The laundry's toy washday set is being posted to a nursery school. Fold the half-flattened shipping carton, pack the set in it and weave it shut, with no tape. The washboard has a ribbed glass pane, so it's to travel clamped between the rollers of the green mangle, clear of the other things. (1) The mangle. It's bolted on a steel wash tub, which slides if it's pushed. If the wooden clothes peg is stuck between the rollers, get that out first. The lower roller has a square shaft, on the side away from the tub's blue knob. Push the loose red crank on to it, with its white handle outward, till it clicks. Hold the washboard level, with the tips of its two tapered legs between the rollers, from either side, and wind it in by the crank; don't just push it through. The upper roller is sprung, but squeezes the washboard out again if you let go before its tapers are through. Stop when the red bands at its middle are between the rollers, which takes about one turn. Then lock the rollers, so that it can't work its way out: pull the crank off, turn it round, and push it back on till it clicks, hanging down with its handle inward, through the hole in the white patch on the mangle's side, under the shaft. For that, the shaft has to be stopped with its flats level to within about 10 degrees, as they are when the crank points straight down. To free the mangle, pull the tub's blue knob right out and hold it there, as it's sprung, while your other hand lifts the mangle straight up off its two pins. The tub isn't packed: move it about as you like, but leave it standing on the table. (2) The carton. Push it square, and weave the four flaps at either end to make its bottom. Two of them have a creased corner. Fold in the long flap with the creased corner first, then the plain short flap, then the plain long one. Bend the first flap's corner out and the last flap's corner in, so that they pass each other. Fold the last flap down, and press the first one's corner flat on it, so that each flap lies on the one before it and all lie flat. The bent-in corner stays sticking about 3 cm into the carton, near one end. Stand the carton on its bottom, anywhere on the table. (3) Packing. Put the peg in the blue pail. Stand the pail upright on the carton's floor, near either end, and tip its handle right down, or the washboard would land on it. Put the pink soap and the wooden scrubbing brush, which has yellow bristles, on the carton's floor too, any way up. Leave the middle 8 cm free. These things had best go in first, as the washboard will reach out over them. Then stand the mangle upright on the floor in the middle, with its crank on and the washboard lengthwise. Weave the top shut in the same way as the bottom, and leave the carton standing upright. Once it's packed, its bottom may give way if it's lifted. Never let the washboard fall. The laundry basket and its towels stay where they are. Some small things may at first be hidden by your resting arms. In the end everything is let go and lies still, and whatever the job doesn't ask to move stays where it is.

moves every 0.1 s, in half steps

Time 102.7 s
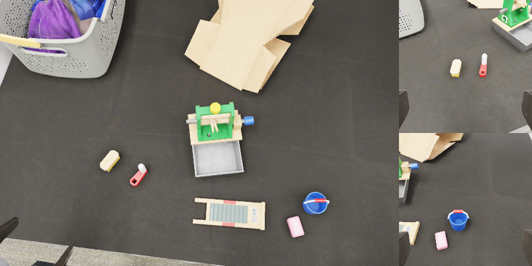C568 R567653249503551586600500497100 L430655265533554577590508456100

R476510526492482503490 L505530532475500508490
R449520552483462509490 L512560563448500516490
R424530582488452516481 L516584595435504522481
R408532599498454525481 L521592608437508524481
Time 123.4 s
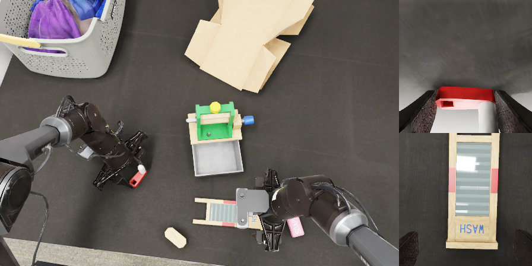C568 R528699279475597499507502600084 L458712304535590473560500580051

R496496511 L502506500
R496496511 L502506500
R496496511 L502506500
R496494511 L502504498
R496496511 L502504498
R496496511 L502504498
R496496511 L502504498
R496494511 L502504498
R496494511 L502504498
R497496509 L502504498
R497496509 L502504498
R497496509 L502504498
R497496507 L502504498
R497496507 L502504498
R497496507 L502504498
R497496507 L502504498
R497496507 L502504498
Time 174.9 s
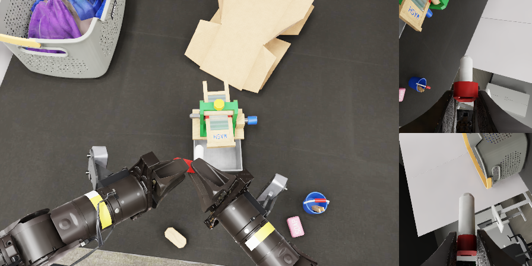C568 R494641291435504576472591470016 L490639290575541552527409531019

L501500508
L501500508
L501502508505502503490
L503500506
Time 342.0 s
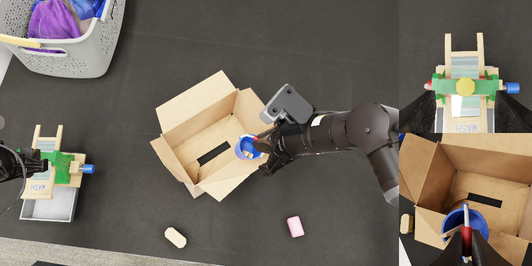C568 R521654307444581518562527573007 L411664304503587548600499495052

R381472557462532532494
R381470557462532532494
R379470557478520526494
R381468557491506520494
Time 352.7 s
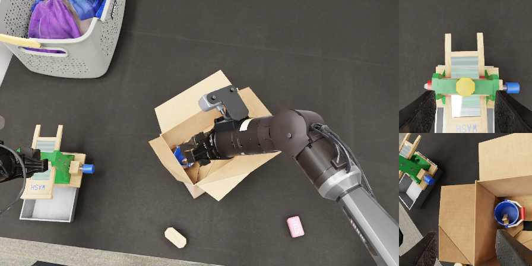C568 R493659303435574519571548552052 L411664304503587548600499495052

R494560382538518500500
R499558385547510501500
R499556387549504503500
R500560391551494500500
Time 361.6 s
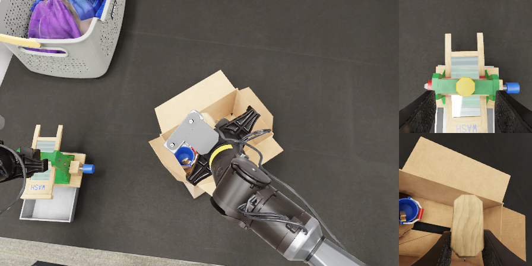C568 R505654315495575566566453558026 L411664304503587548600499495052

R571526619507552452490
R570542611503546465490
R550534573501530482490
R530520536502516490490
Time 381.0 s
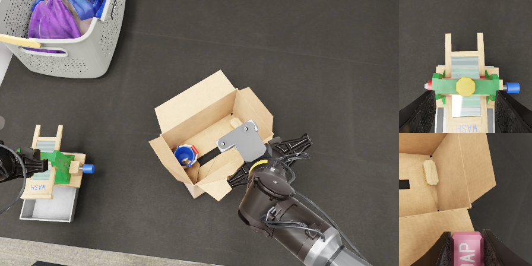C568 R530664309522576561580450533027 L411664304503587548600499495052

R466476566518514475490
R479480546515512481490
R483480537513510490490
R485480535511510494490
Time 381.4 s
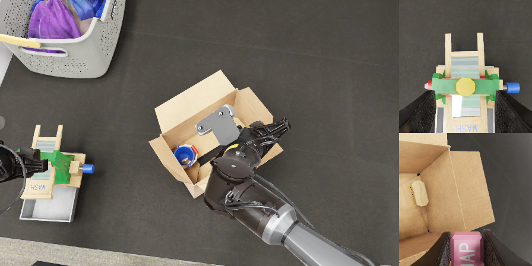C568 R525663317532569565576441526027 L411664304503587548600499495052

R485480535512508498490
R488482528510506498490
R491484522508506499490
R493484519508506497490
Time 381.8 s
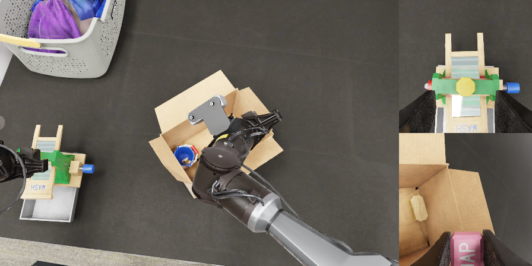C568 R522662322533567566577440522027 L411664304503587548600499495052

R495484517508506497490
R496484515508506499490
R496484515506504499490
R496484515506504499490
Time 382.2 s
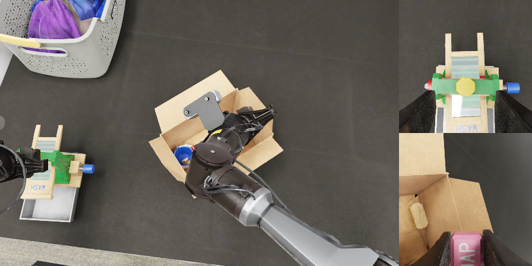C568 R520662324534565567577439520027 L411664304503587548600499495052

R500484510506504499490
R505486505504504497490
R507486503
R506486501
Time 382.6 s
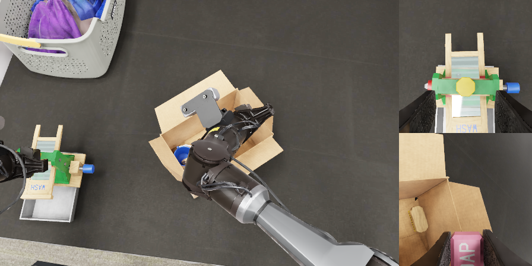C568 R519662325535565568577439519026 L411664304503587548600499495052

R506486501
R506488501
R506488501
R506488501
R506488501
R506488501
R506488501
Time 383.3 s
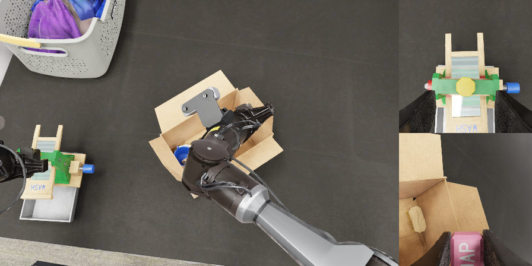C568 R520661325536564568576438518026 L411664304503587548600499495052

R504492499
R502494500
R502494500
R500496500
R500494500
R500494500
R502496500
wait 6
R502528502491500497490
R505558505483500496490
R505564505481500495490
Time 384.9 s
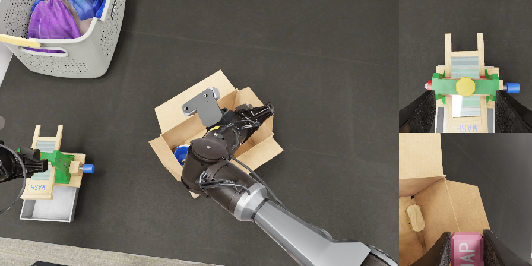C568 R521664326538565566575437519026 L411664304503587548600499495052

R505582507475500496490
R505590507473500496490
R503578508477498497490
R501578508477498497490
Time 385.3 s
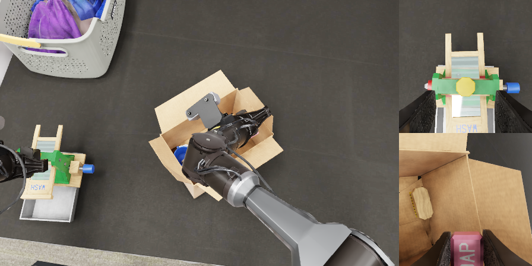C568 R522677326541572557572437527026 L411664304503587548600499495052

R501582508475498496490
R501568506479500497490
R504574501479500493490
R506578499481500493490
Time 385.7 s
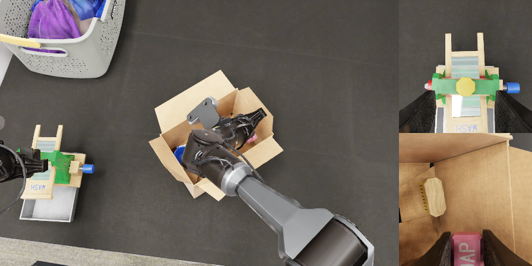C568 R523686327544575550570437534026 L411664304503587548600499495052

R504560499485500494490
R506558497485500494490
R504554499485500496490
R504554499485502496490
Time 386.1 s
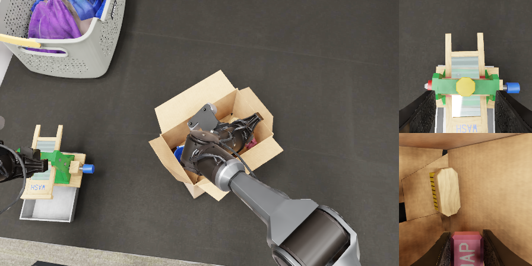C568 R524696327548577543566436540026 L411664304503587548600500495052

R504546499488502498490
R504540497490502500490
R504534497492502499490
R502530500494502499490
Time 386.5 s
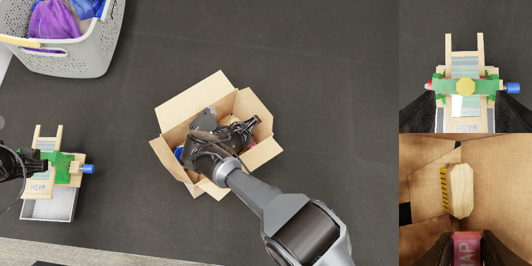C568 R525702326550577540564437543026 L411664304503587548600500495052

R502528500
R502526500
R502526502
R502528502
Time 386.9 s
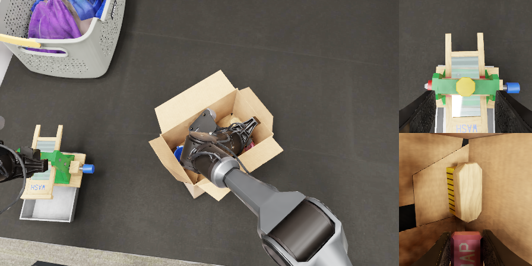C568 R525704326550577539564437543026 L411664304503587548600500495052

R502524502
R502518502
R504514499
R504512499498502500514
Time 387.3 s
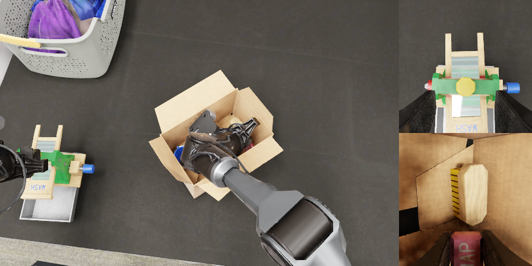C568 R525706326550578539565437543028 L411664304503587548600500495052

R504512499498502500510
R504512499498500500505
R504510499
R504510499
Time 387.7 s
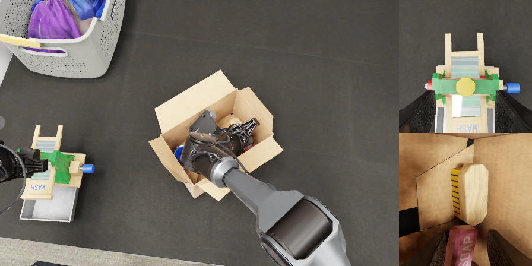C568 R525706326550578539564437543036 L411664304503587548600500495052

R504510499
R504510499
R504510499
R502508500
R502508500
R502506500
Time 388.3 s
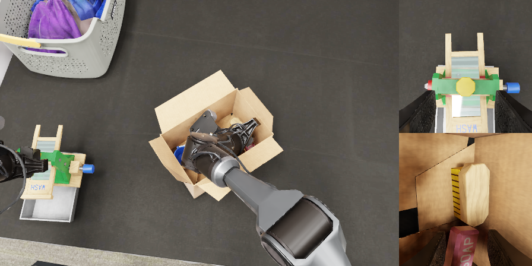C568 R525707326550578538565437543036 L411664304503587548600500495052

R500504500
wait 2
R489480494504500497500
R478458489509498495500
R476434489516498496500
R474412492522498499500
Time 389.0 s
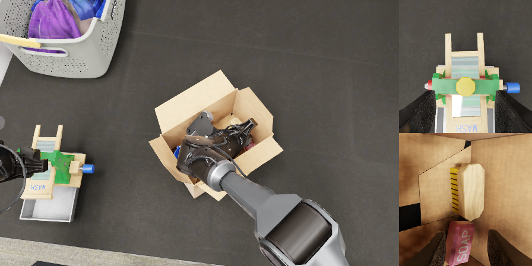C568 R523702326551575542563434542036 L411664304503587548600500495052

R488392500530500510500
R503384506535502517500
R505374503538502521500
R496368501536500523500
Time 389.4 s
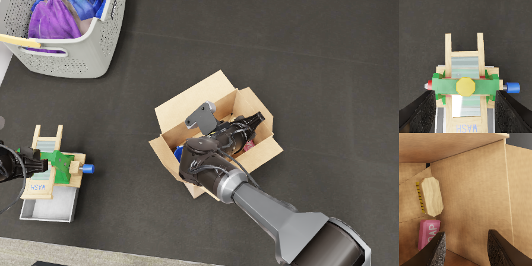C568 R523683326545570555568433529036 L411664304503587548600500495052

R485364496534500523500
R474364490534498523500
R446396480517482522510
R423424471505468521510
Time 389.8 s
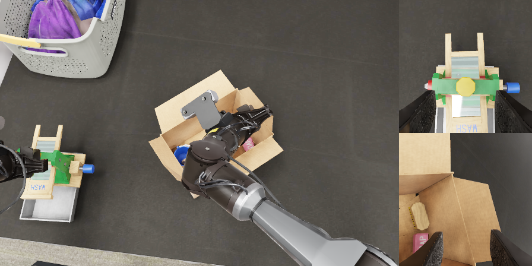C568 R518664325534566567575438522043 L411664304503587548600500495052

R383454463488436526506
R349474454479410532500
R383484465484430525500
R434490476492462513500
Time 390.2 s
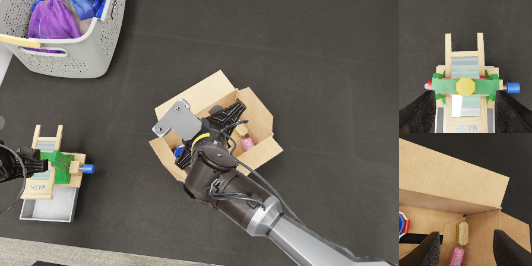C568 R501660320500575567568451555046 L411664304503587548600500495052

R474496488497488507500
R489496492499496504500
R489496494
R489494494
R489494494
R491494493
R491494493
R491494493
R489494494
R489494494
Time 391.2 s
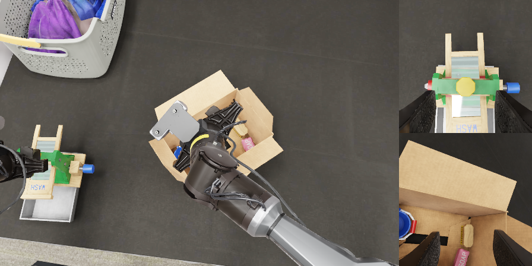C568 R500661319498575566567452556046 L411664304503587548600500495052

R491494495
R493494495
R493494495
R493494495
R493494495
R493494495
R493496497
R496498499
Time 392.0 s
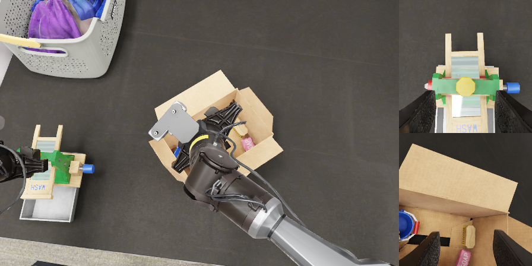C568 R499660319497575566568453557046 L411664304503587548600500495052

hold
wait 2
R471458492506480511500 L502530510
R443416484512464524500 L501558520
R403414472515442530500 L502564524
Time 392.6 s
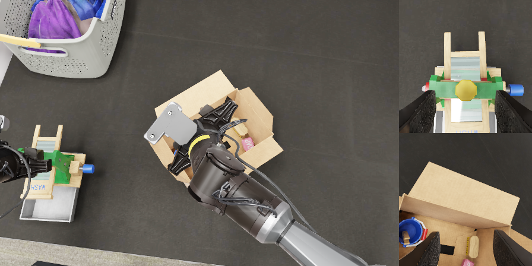C568 R493653317483573566563457564046 L410669305503588548600500495052

R375430464515430530500 L502556526
R358460459518428526500 L503534520
R352478456519430521500 L504520514
R349492454525436520500 L505510507502502498492
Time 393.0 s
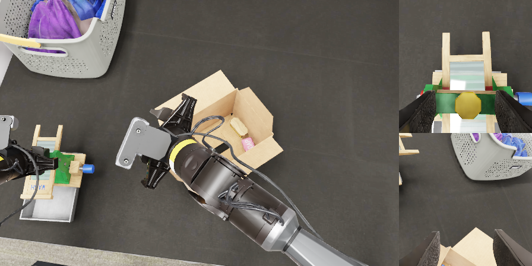C568 R471646310447561558540457581046 L410674308502587549600501495050

R350504456527440518500 L505508503500502498492
R360532461527450516500 L505506503500500498481
R373558465526458512500 L502506502500500498481
R410596477527474502500 L502506502500500498481
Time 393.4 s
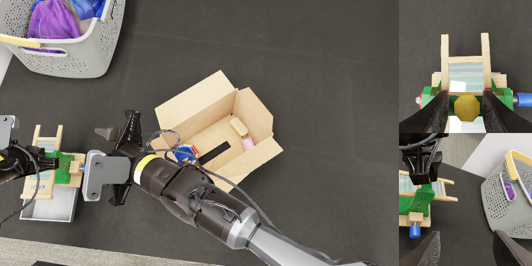C568 R449652303426548547519448583046 L411674308502587549600501494026

R441626487525484492500 L502506502500500498481
R465644493526496484500 L502506502500498498484
R473648498530500481500 L502506502498498498485
R480648501525502478500 L502506502500498498490
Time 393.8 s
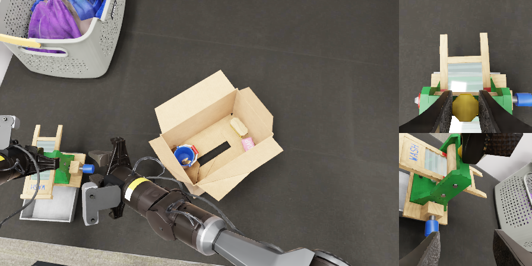C568 R442675301428547550510435575046 L411674308502587549600501494022

R482648501515504478500 L502506502500498498490
R488598502507502483500 L502506502500500498490
R494548503503500491500 L502506502
R497508505 L502506502
